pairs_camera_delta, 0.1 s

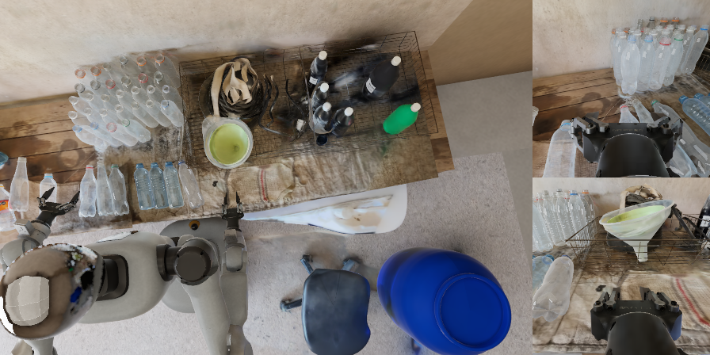R -147 68 1365, -9 -82 56, 99 -11 1, 38. L -795 45 1279, 12 -73 67, 99 15 -2, 102. Camera 1415, 0 -15 -99

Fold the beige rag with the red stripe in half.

R: position x=-14 y=+3 z=+16 rotation rx=+0.5 ry=-0.4 rz=+0.9 grip=-1
